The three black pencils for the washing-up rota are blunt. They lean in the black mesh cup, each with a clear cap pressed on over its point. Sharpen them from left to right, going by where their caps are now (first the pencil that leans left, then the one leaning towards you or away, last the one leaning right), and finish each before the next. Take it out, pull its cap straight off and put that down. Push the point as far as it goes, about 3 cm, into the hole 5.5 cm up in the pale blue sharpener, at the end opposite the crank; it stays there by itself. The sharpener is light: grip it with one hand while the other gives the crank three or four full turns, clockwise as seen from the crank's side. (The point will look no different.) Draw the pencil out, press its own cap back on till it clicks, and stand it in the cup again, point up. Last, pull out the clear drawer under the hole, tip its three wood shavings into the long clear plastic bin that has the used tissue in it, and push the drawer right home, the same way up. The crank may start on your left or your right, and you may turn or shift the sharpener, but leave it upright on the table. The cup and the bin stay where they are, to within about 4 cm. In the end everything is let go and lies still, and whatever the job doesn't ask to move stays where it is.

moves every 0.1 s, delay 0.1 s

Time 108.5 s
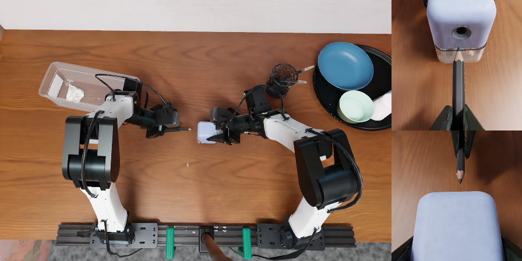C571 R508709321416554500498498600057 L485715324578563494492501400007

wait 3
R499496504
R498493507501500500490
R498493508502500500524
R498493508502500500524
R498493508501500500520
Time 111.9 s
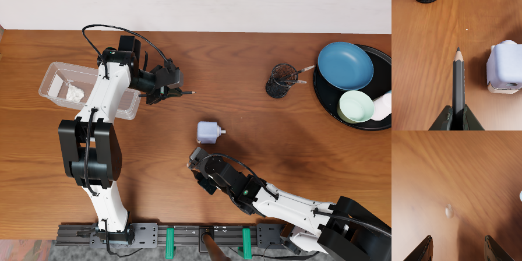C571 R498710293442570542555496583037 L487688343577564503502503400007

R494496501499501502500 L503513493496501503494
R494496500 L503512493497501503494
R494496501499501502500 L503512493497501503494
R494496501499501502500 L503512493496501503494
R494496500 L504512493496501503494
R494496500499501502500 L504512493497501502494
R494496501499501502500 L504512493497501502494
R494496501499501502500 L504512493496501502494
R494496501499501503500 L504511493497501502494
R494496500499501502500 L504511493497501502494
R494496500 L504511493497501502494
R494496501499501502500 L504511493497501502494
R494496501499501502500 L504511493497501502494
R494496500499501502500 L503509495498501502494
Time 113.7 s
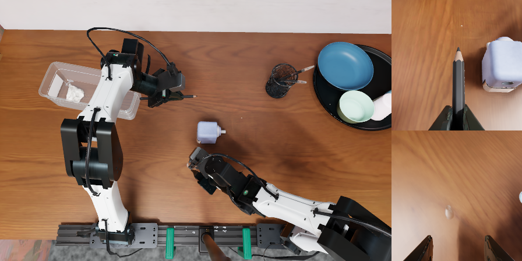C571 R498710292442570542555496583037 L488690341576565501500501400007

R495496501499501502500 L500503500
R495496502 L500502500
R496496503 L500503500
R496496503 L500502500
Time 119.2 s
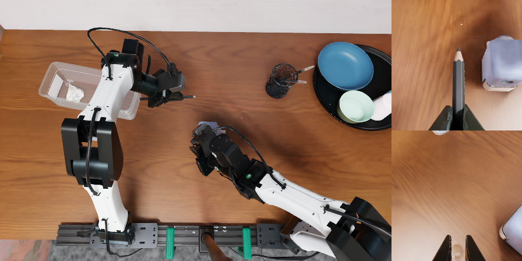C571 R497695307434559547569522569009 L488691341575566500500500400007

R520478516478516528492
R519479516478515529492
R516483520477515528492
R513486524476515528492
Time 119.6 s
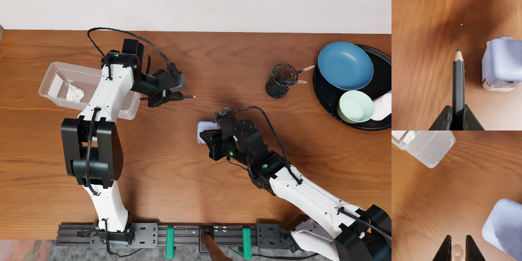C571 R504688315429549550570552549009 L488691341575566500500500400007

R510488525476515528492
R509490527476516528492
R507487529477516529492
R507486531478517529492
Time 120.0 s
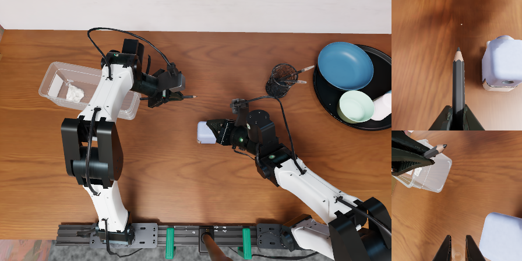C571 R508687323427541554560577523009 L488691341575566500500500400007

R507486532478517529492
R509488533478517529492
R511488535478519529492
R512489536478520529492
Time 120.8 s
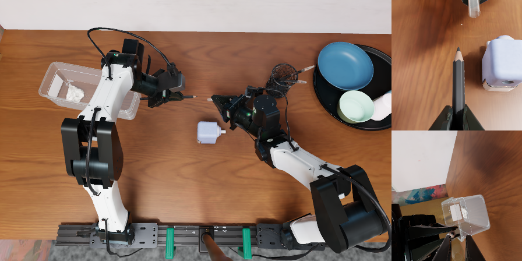C571 R511683341432527568514596475009 L488691341575566500500500400007

R482494509495505508492
R490491509498504506492
R500498506499503502492
R503507501498502499492
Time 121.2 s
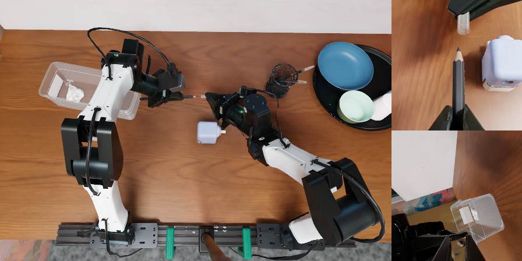C571 R507684342432527568508595470009 L488691341575566500500500400007

R502508500
R502507500
R501507500
R501507500
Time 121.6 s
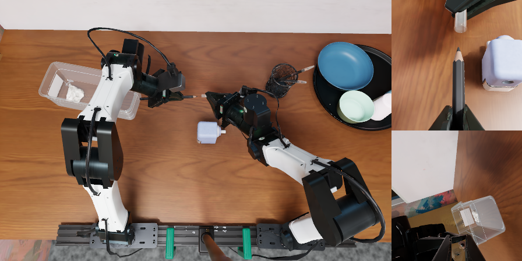C571 R507684342433527569508595470009 L488691341575566500500500400007

R501507500
R501507499
R501507500
R501507500
R501507500
R501507500
R501507499
R501506499
R501505499
R501505499
R501505499
R501505499
R501504499
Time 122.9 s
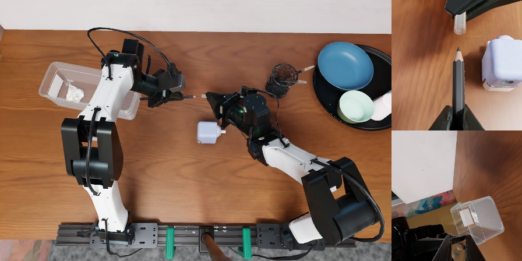C571 R507684342433528569508595470009 L488691341575566500500500400007

R501504499
R501503500
hold
hold
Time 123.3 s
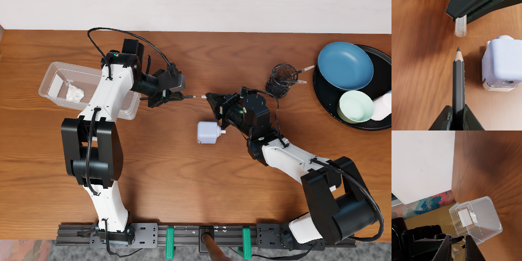C571 R507685342433529569509595469009 L488691341575566500500500400007

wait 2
L502500499499499500494
L504500499
L507499499
L508498499
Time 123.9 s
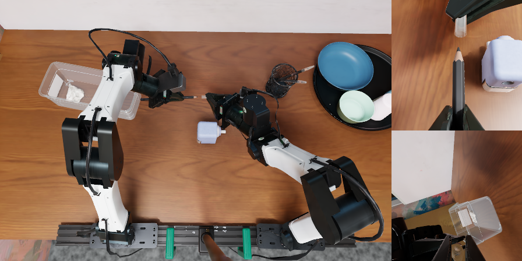C571 R507685342433529569509595469009 L489691341576566500501500400007

L505497500499499500494
R499498499 L503497499
R499497499 L501497500500500500494
R499497499 L501497500502501500494
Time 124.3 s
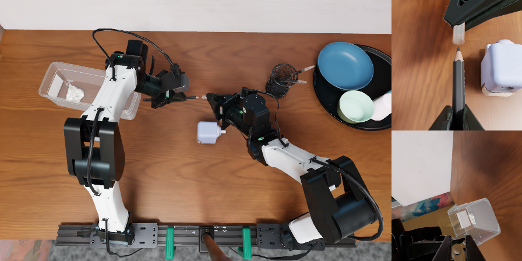C571 R507686342434530569509594469009 L490692341576565500501498400007

R499497499 L501497500
R499497499 L500497500
R499497500 L500497500
R499497499 L500497500
R499497499 L500497500
R499497499 L500497500
R499497500 L500497500
R499497500 L500497500
R499498500 L500497500
R500497500 L500497500
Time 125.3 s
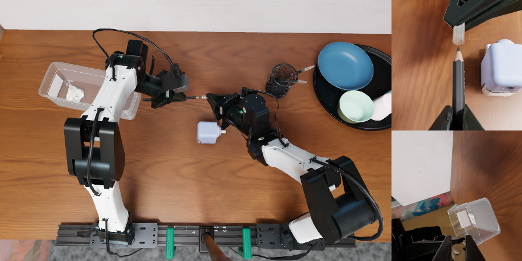C571 R507686342434529569509594469009 L490692341576565500501499400007

R500497500 L500497500
R500497500 L501497500
R500497500 L501497500
R500497500 L500497500
R500498500 L500497500
R500498500 L500497500
R500498500 L501497500
R500498500 L500497500
R499498500 L500497500
R499498500 L500497500
R500498500 L501497500
R500498500 L500497500
R500498500 L500497500
R499498500 L500497500
R499498500 L500497500
R500498500 L504495500499500499494
R500498500 L508494500498499498494
R500498500 L510494501
R500498500 L510494501
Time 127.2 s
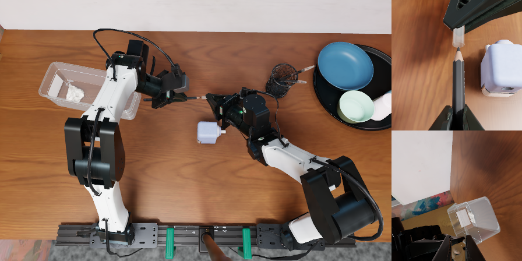C571 R507686342433530568509594468009 L492692340576565499500499400007

R500497501 L511495502
R501497501 L513496503500499500494
R498498502501501501492 L518496503
R495498502500501502492 L520495503
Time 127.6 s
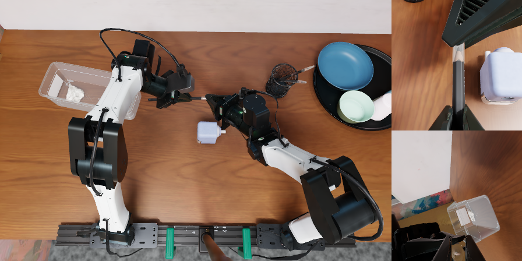C571 R507686341433530568510594468009 L496691341576565499498500400007

R493498502 L518495503498497500494
R490498502 L514496502498497500494
R487498501 L515495502497497500494
R485497500 L517495500496497500494
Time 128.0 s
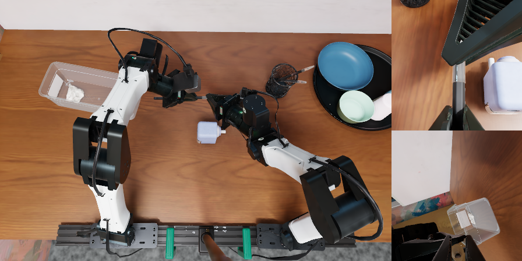C571 R508687342434530569509594468009 L499691341575566500498502400007

R482497499 L519494499496497499494
R480496499 L521494499496497498494
R476495498501498502492 L523493498496498498494
R473495496501496502492 L524493496495498497494
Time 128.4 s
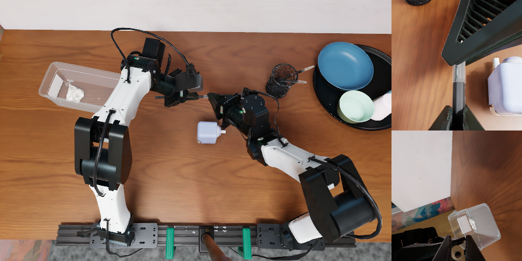C571 R509688344438531572508594467009 L500692343574568502500503400007

R473494495501495503492 L523492495495499497494
R472492493501493503492 L522491494495500496494
R471491492501491503492 L521490494495500495494
R471491492501491503492 L522490494496500495494
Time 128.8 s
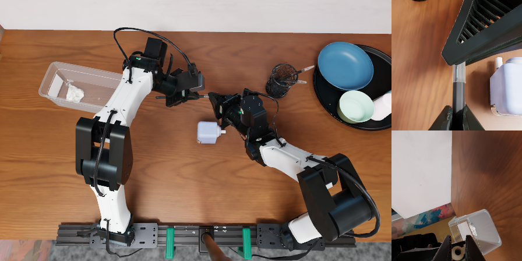C571 R509688344441531574507594466009 L500693343572569503502502400007

R471490492502490503492 L521490494497501495494
R471490492503490502492 L521490493498503495494
R471490491502490502492 L521489493498503494494
R471491491502490502492 L521489493498503494494
R471490492503490502492 L521489493498503494494
R471490492502490502492 L521489493498503494494
R471491491502490502492 L521489493498503494494
R470490491503490502492 L521489493498503494494
R471490492502490502492 L521489493498503494494
R471490492502489502492 L521489493498503494494
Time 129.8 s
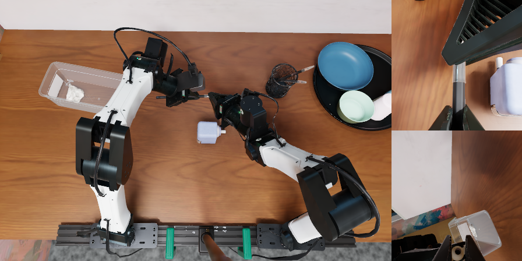C571 R509688344441531574507594466009 L500693343572569503502502400007

R487495496502489502492 L510489500498502493494
R502499501502489503492 L498489506499502492494
R501500500502489503492 L499489506500502492538
R498502498501491502492 L501492506500502492538
R496505497499494500492 L500497505499501494523
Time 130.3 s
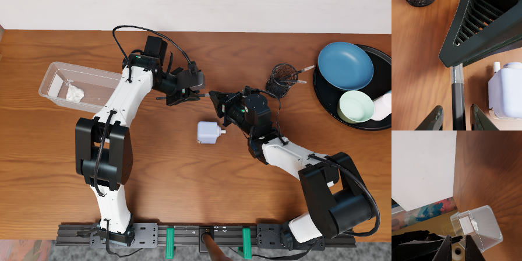C571 R509687344434528570507595469009 L501690343575566501500502400043

R498505499499497500492 L498499506499500496500
R500505501 L497501506
R501505501 L497501507
R501505502 L496502507
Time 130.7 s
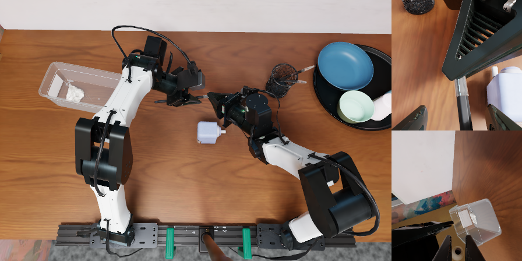C571 R508687343432527568508595470009 L502689342576565501499502400043

R501505502 L496502507
R501505502 L488477505501499498500
R501505502 L480452503503498498500
R501505502 L469448503504495494500
R501504502 L462453502506492491500
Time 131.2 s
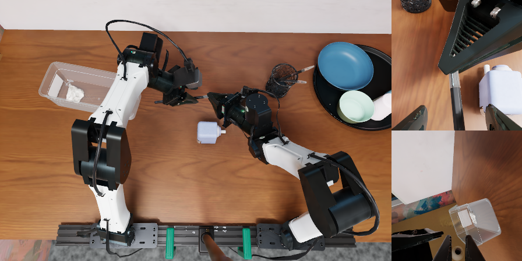C571 R508687343432528568508595469009 L497682342576565501501500400043

R519486514503500498492 L455461500505487486500
R536467526506501497492 L452471497503484483500
R539455528508502486492 L451476495501483480500
R528442523511502477492 L452477494500483479500
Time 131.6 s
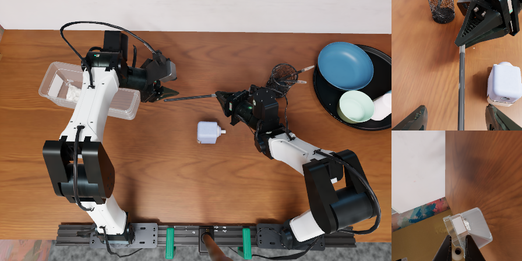C571 R520690349438538568513591461009 L481672342582554518518507402043

R516436515513499471492 L470479494499489483500
R514437515515500467492 L486481494499494488500
R517452517512501464492 L499497499497499494500
R519465519508501462492 L504513502495501497500
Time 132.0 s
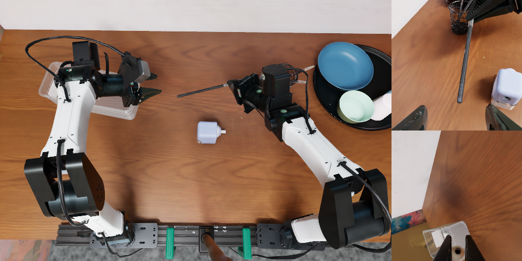C571 R525678351451556567542582462009 L473668341586544527528505404043

R521465519508502461492 L503515503495501498500
R522465520508502461492 L501514503495500498500
R523466518507503460492 L501512502496500498500
R524465518507503460492 L500509502496500498500
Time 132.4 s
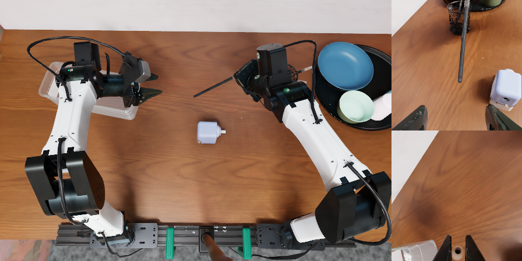C571 R531670355475570566570560463009 L474669341586544526527504404043

R524466519507504460492 L500509502496500498500
R525467519506504460492 L500508502496500498500
R525469519505504460492 L501508502496500498500
R524470518505504460492 L500508502496500498500
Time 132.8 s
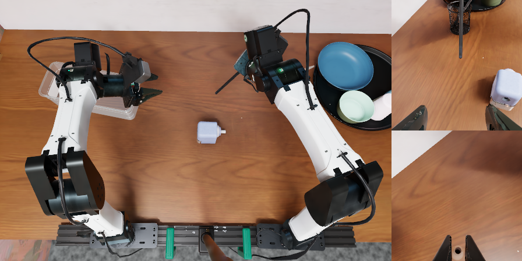C571 R537663360504574567588529463009 L474669341586544526527504404043

R524471517505504460492 L500508502496500498500
R523471516505505460492 L500508502496500498500
R524470516504505459492 L501508502496500498500
R524469515504505459492 L500508502496500498500
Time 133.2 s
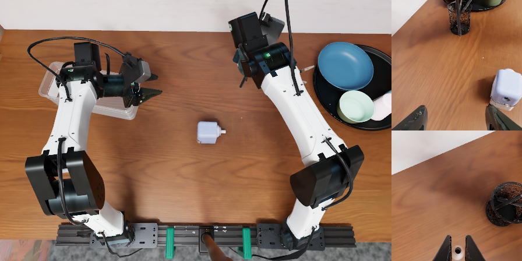C571 R543658365532567568592495462009 L474670341586544526527503404043

R523467514504505459492 L500507502497500499500
R522466513504505459492 L501505501
R523477507504506464492 L501504501
R525489501504506470492 L501504501
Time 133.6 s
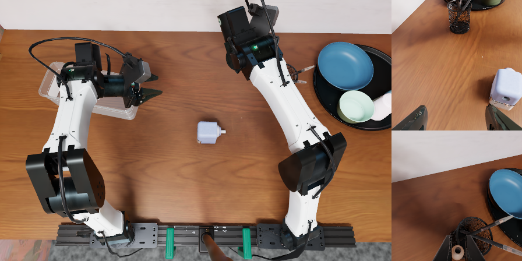C571 R549653372554548569584465459009 L474670342586544526527503404043

R520511495500506479492 L500504501
R515522491498504486492 L500504501
R511519490501502493492 L500504501
R511520487501501496492 L500504501
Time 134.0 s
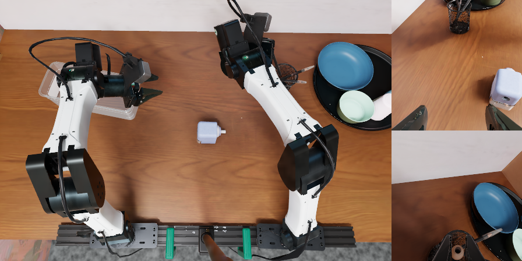C571 R552665373562540568577451459009 L474670342586544526527503404043

R513515484502502498492 L500504501
R516511484504502499492 L500503501
R516510487504502500492
R516511488503502499492
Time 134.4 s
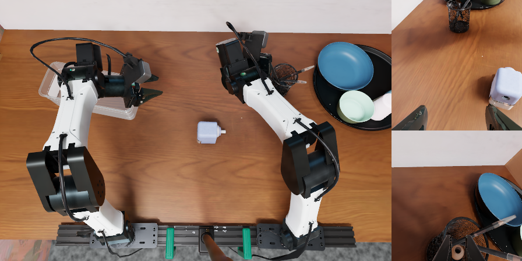C571 R555677370562539568576450459009 L474672342586544525527501404043

R515520492501502499492
R514529494498502498492
R511519496
R507511497
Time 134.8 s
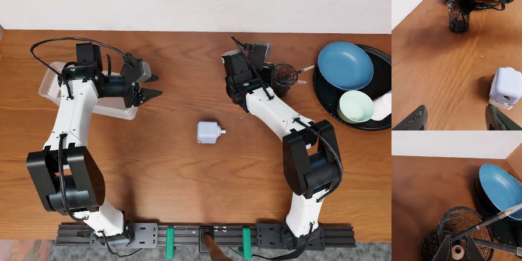C571 R559685368563540567576449459009 L474672342586544525527501404043

R501504497500501498492
R498502496500501497492
R498502496
R499502496
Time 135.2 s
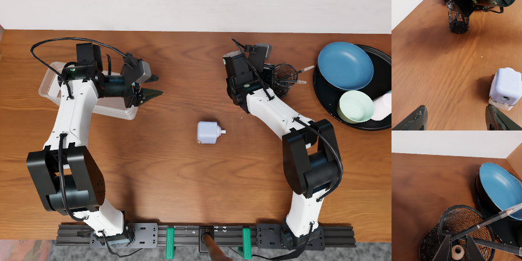C571 R559685369563539567576449459009 L474672342586544525527501404043

R501502496
R501502496
R501502496
R501502496
R501502496
R500502496
R499501497
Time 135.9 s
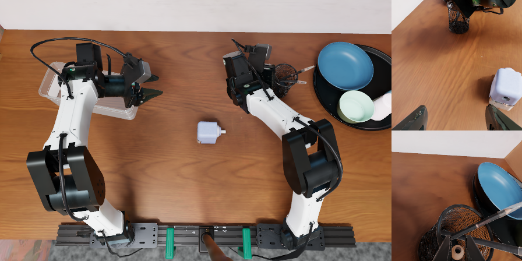C571 R559685368564538566574448458009 L474671342586544525527501404043

R499501498
R498501499
R498500499
R498500499
R498500499
R498500499
R498500499
R498500499
hold
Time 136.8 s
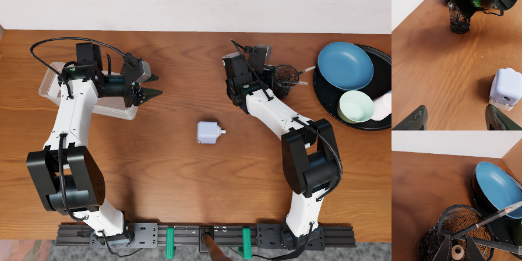C571 R559685368565538566574447458009 L474671342586544525527501404043

hold
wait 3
R503500500
R507500501500501501492
R507499501500501501526
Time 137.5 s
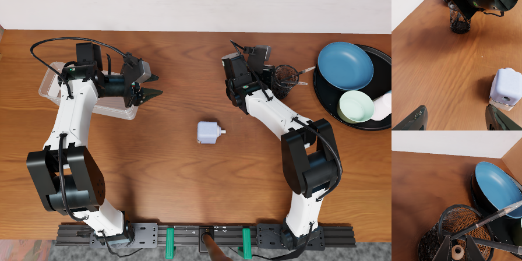C571 R559686367565538566573447458009 L474671342586544525527501404043

R506499502500501501526
R505499501500501501518
R504499501
R504499502
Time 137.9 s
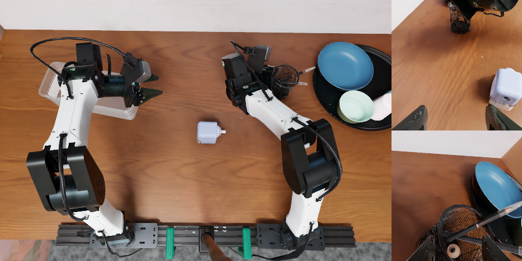C571 R559686367565538566573447458034 L474671342586544525527501404043

R504499502
R504498502
R504498502
R493479495504500502500
R481461489508499504500
R476454484509500505500
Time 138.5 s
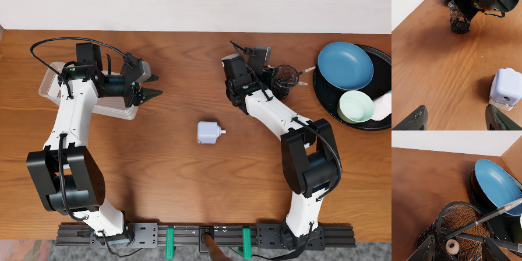C571 R558687365566539564573445459034 L474671342586544525527501404043

R474448482511500506500
R498464485517496513500
R521483487521492520500
R536499481517486520500
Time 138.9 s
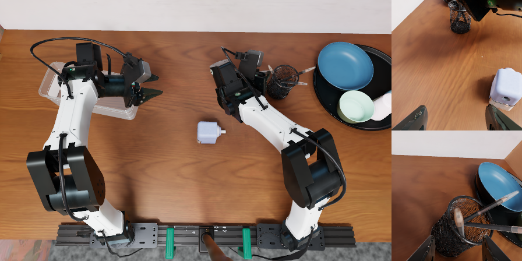C571 R553680359558534574581462455034 L474671342586544525527501404043

R539510481512482518500
R531513484512478517500
R524512486514476518500
R521519487513475519500
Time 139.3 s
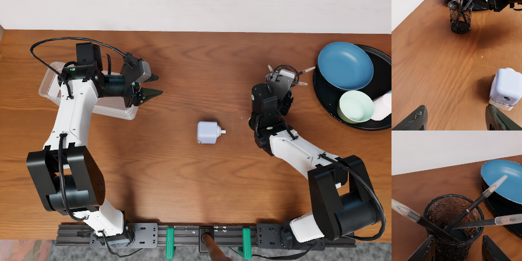C571 R568685352541529586591489460034 L474671342586544525527501404043

R519527487511475521500
R517525487512474521500
R515521487514473522500
R502516492508477516500
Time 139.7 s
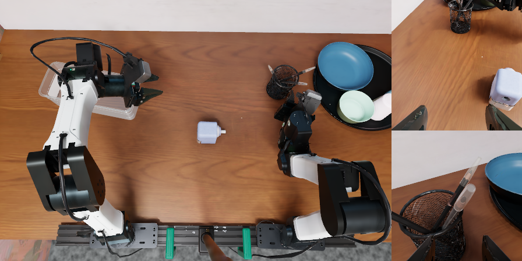C571 R582692346522517596596515475034 L474671342586544525527501404043

R490510497502482511500
R483497502502487504500
R487492503503492500500
R492493502503495499500
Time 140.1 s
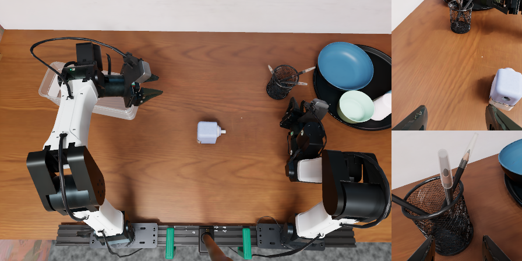C571 R580696344510519598596523486034 L474671342586544525527501404043

R495493502502496499500
R495495502502496499500
R495495502502496499500
R495495502501496499500
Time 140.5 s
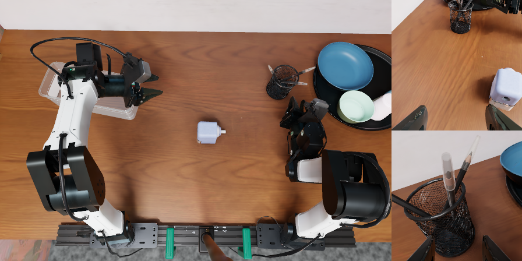C571 R580696344510518598596523486034 L474671342586544525527501404043

R495495502501496499500
R495494502502496499500
R496494502502496499500
R496494502502496499500
R496494502502496499500
R496494502502497499500
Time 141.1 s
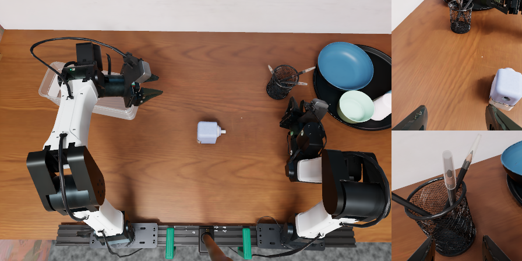C571 R580696345509518598596523487034 L474671342586544525527501404043

R496494502502497499500
R496494502502497499500
R496494502502497499500
R496494502502497499500
R496494502502497499500
R497494502501497499500
R497495501501497499500
R498495501
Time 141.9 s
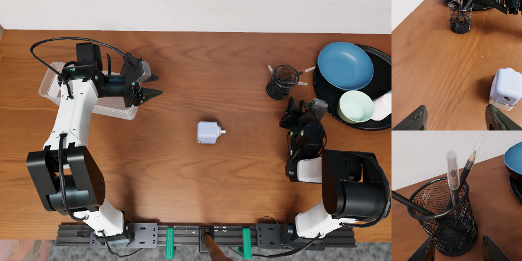C571 R579695345507518598597523489034 L474671342586544525527501404043

R500495501
R500495501
R501495501
R501495501
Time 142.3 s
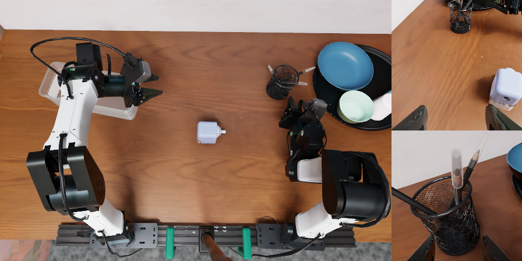C571 R579695345506518598597523490034 L474671342586544525527501404043

R501495501
R501495501
R506485515503500498500
R512475529504500496500
R513468536505500496500
R514467535506500496500
R513473528504500497500
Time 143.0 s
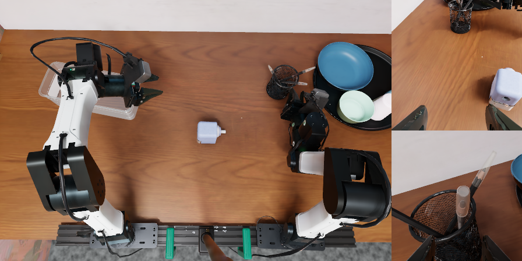C571 R580691353506517598597521491034 L474671342586544525527501404043

R512475526503500498500
R510481519503500499500
R509483513504500499500
R507491506
